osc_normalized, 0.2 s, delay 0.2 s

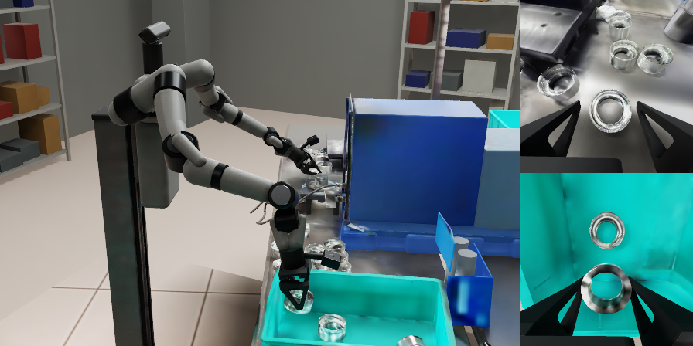R 459 -507 100, 19 -3 -98, -3 -100 2, 68. L 476 558 46, 76 20 -62, 25 -97 0, 89. Camera 499 -1749 869, -10 93 -34, 99 11 0

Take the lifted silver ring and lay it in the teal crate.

[0.003, 0.000, -0.061, 0.000, 0.000, 0.000, -0.11, 0.001, -0.003, -0.029, 0.000, 0.000, 0.000, -1.00]
